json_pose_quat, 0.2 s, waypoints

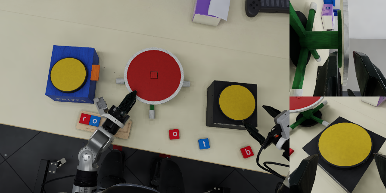R 298 -288 142, 62 63 -48, 69 -72 -6, 73. L 316 60 95, 90 -44 0, 0 0 100, 20. Camera 134 -1 846, 24 4 -97, 16 -99 0
{"right": {"position": [0.298, -0.288, 0.142], "rotation": [0.213, -0.804, -0.306, -0.464], "gripper": 0.073}, "left": {"position": [0.316, 0.060, 0.095], "rotation": [0.600, 0.599, 0.374, 0.376], "gripper": 0.020}}

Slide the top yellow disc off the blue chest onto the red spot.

{"right": {"position": [0.323, -0.277, 0.137], "rotation": [0.127, -0.824, -0.326, -0.446], "gripper": 0.056}, "left": {"rotation": [0.598, 0.604, 0.376, 0.370], "gripper": 0.022}}
